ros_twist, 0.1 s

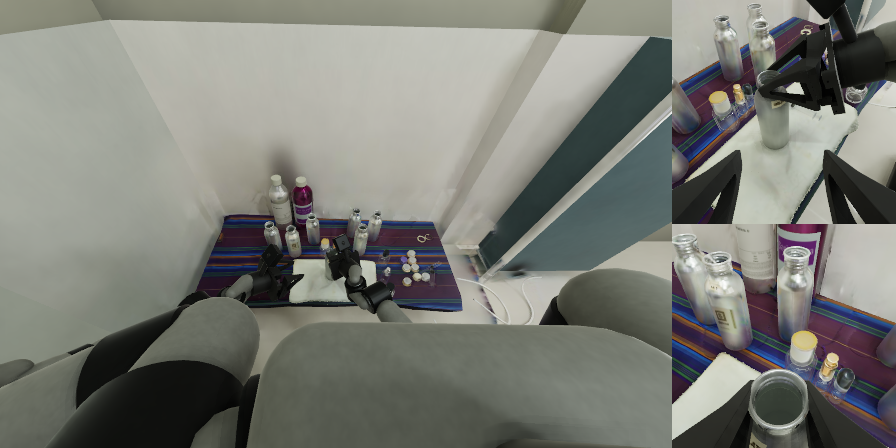R 494 71 150, 79 49 -37, 53 -85 0, 31. L 388 176 212, 57 -72 -40, -79 -61 -1, 52. Base. Camera 63 65 763, 68 -1 -73, 1 -100 2

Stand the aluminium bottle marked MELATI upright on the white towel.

right_twist: {linear: {x: 0.000, y: 0.000, z: 0.000}, angular: {x: 0.00, y: 0.00, z: 0.00}}
right_gripper: {position: 0.021}
left_twist: {linear: {x: 0.000, y: 0.000, z: 0.000}, angular: {x: 0.00, y: 0.00, z: 0.00}}
left_gripper: {position: 0.053}
cmd_vel: {linear: {x: 0.000, y: 0.000}, angular: {z: 0.00}}
